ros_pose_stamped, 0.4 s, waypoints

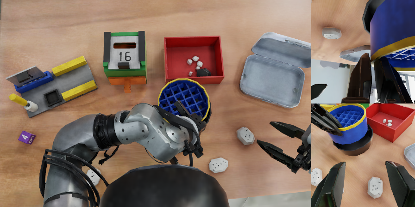R 178 -223 139, 58 69 -44, 70 -70 -17, 47. L 219 -92 100, 35 -52 -78, 83 56 0, 6. Camera 113 16 689, 25 -1 -97, -4 -100 0
right_pose: {position: {x: 0.1781, y: -0.2228, z: 0.1386}, orientation: {x: -0.799, y: -0.281, z: -0.458, w: 0.269}}
right_gripper: {position: 0.0473}
left_pose: {position: {x: 0.2194, y: -0.0916, z: 0.0996}, orientation: {x: 0.444, y: 0.833, z: -0.156, w: 0.291}}
left_gripper: {position: 0.0056}

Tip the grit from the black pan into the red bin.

right_pose: {position: {x: 0.1655, y: -0.2295, z: 0.1472}, orientation: {x: -0.791, y: -0.292, z: -0.468, w: 0.262}}
right_gripper: {position: 0.0504}
left_pose: {position: {x: 0.2202, y: -0.0979, z: 0.1016}, orientation: {x: 0.447, y: 0.829, z: -0.161, w: 0.296}}
left_gripper: {position: 0.0000}
